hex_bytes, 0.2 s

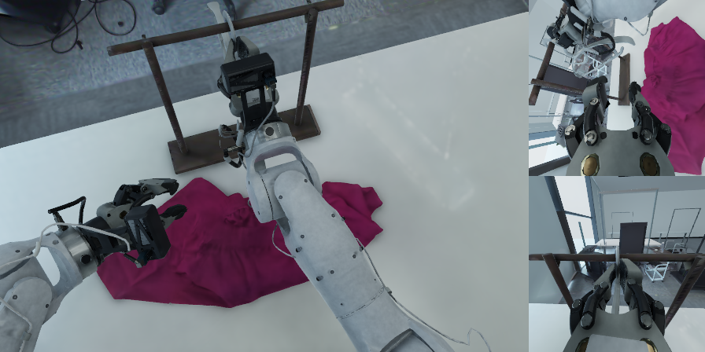R -46 557 463, -31 -26 91, 95 1 32, 6. L -144 652 241, 72 32 62, 28 69 -67, 36. Camera 918, 0 92 39, 100 0 0

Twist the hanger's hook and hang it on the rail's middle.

7DC7F98078038047F3FFF800800800800800800B32
